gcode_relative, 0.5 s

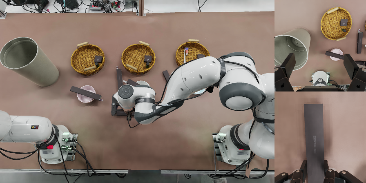R 149 84 23, -3 1 -100, 100 0 -3, 35. L 536 525 501, 0 -2 -100, -2 -100 2, 87. Camera -93 26 1054, 35 1 -94, 0 -100 -1

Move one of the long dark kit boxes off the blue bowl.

T1 G91 G1 X0.2 Y-0.5 Z0.9 A0.0 B-0.2 C0.1 S60.3
T2 G91 G1 X0.0 Y0.0 Z0.0 A0.0 B0.0 C0.0 S87.6
